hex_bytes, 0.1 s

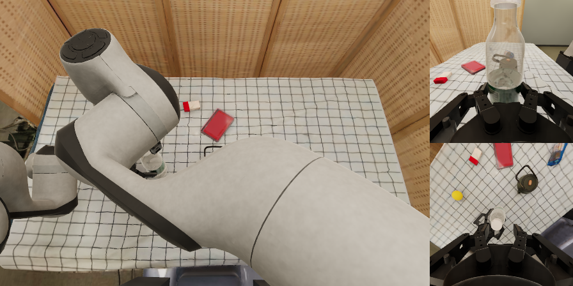R -167 573 240, 0 100 0, 72 0 -69, 52. L -194 766 240, 93 34 13, 14 0 -99, 63. Camera 858, 2 92 38, 100 -2 0

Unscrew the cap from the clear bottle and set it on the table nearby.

7E87E780980080080063A800800800800800800424
